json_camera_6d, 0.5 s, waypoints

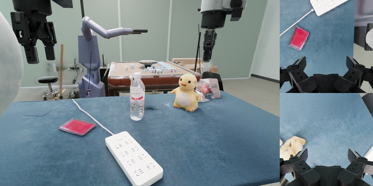R 251 -127 555, -1 95 32, -46 29 -84, 85. L -252 -88 387, -1 95 30, 12 30 -95, 85. Camera 358, 0 -94 -33
{"right": {"position": [0.251, -0.127, 0.555], "rotation": [0.889, 0.154, -0.431, -0.457, 0.285, -0.842], "gripper": 0.085}, "left": {"position": [-0.252, -0.088, 0.387], "rotation": [0.993, -0.026, 0.116, 0.118, 0.303, -0.946], "gripper": 0.085}}

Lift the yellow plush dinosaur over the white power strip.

{"right": {"position": [0.253, -0.139, 0.675], "rotation": [0.421, 0.303, -0.855, -0.907, 0.136, -0.399], "gripper": 0.085}, "left": {"position": [-0.252, -0.088, 0.387], "rotation": [0.993, -0.026, 0.116, 0.118, 0.303, -0.946], "gripper": 0.085}}
